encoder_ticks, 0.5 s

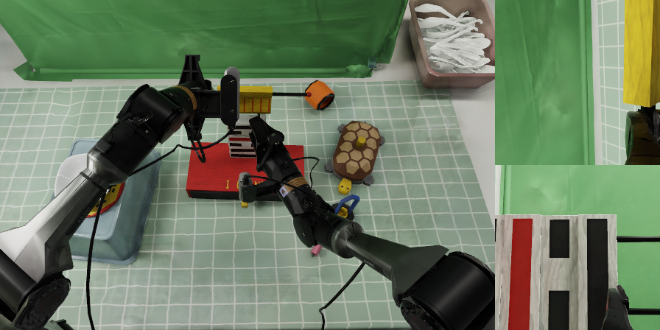R joints 38 98 -45 13 -48 -99, 398 -29 224, 88 47 -2, 2 1 100, 42. L joints -35 100 -102 18 51 53, 439 62 290, 69 -22 -69, -71 2 -71, 6. Camera 6 -30 848, 45 2 -89, 2 -100 -2
2480,3166,1539,2195,1505,919,42,1653,3185,890,2252,2631,2655,6

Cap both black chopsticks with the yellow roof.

2480,3166,1539,2195,1505,919,43,1690,3173,953,2143,2563,2741,0
